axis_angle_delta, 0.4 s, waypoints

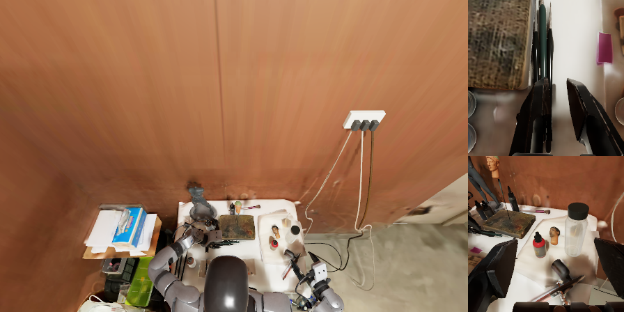R 171 -281 184, 90 37 -25, 37 -93 -6, 80. L 268 69 27, 0 -64 -77, -100 -7 6, 18. Camera -54 -10 1087, 65 1 -76, 1 -100 0

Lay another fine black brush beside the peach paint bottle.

right rotation: -0.07 -0.68 0.73 0.1
left position: -0.5 0.3 -0.6; rotation: 0.65 0.75 0.13 0.8; gripper: 1.8
